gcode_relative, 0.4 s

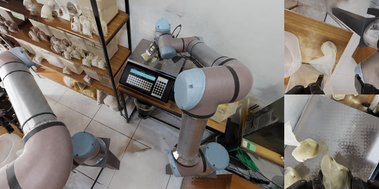R 630 -42 248, 22 -5 -97, -97 -13 -22, 44. L 22 583 373, -50 -21 -84, 4 -97 22, 60. Camera -121 35 1058, 48 2 -88, 8 -100 2

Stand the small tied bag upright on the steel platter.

T1 G91 G1 X0.7 Y0.5 Z-9.0 A1.8 B15.6 C10.9 S4.4
T2 G91 G1 X0.0 Y0.0 Z0.0 A0.0 B0.0 C0.0 S60.1
